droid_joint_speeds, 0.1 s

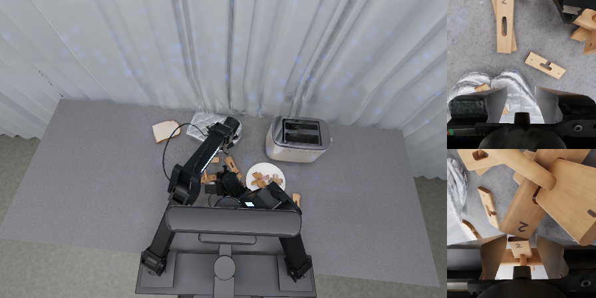R joints 39 126 50 34 -3 -62, 355 51 40, 52 51 -68, -79 -2 -61, 38. L joints -27 147 129 -63 -11 -56, 484 44 94, 18 11 -98, -50 86 1, 41. Camera 73 25 1054, 39 0 -92, 3 -100 1

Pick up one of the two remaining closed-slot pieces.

[-0.01, -0.13, -0.10, -0.02, -0.01, -0.01, 0.55, -0.30, 0.00, -0.26, 0.27, 0.02, -0.01, 0.51]
